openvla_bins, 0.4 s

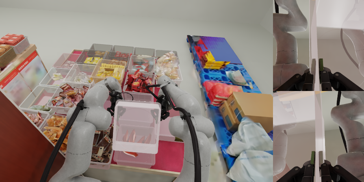R 138 198 929, -29 63 -72, 95 10 -29, 12. L -128 180 933, 12 66 -74, 98 5 20, 11. Camera 1191, 3 -68 -73

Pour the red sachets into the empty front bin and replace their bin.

128 128 128 128 128 128 0 128 129 128 128 127 127 1
